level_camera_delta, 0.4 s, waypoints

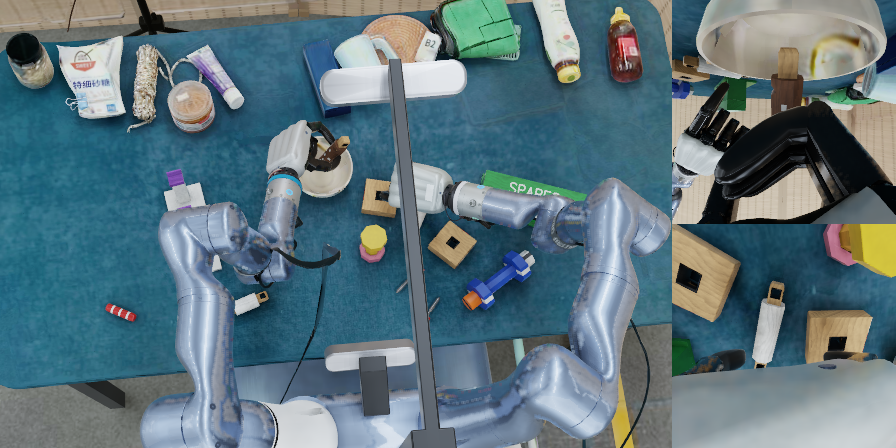R 141 1415 581, 3 98 18, -99 0 17, 72, tips -9 81 131, -22 139 146, -25 79 89, -39 79 74, -58 82 68. L 0 1365 649, 86 45 23, -27 2 96, 23, tips 3 97 119, 24 117 143, 24 77 86, 39 75 74, 56 75 66. Camera 1474, 0 94 35, 100 0 0

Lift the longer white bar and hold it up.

R500500500500500500507t500500500i500500500m500500500 L501520498500501500477t500500501i500499500
